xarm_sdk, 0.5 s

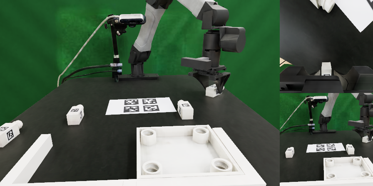R 276 267 22, -1 -3 -100, -76 -64 2, 50. Camera 982 -15 251, -95 2 -31, 3 100 -3
arm.set_servo_cartesian([275.5, 266.6, 21.8, 178.7, -0.9, -49.9])
arm.set_gripper_position(574)

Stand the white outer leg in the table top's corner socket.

arm.set_servo_cartesian([275.5, 266.7, 21.2, 178.7, -0.9, -49.8])
arm.set_gripper_position(162)
